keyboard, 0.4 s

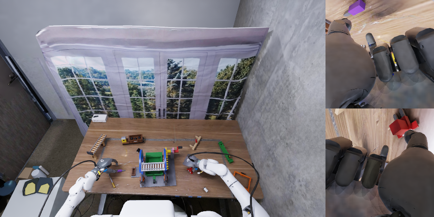R 195 1226 587, 36 89 29, 65 -1 -76, 40, tips -75 -137 228, -73 -186 229, -35 -148 128, -15 -150 123, 1 -156 117. L -371 1248 593, 35 93 6, -16 -1 99, 33, tips -59 149 220, -58 192 221, -27 155 120, -5 155 118, 13 161 109. Camera 1312, -1 71 70, 100 1 0

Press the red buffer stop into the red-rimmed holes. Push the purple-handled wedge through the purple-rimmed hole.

R> d3 f20 w3 z2 L> d3 f21 w1 e1
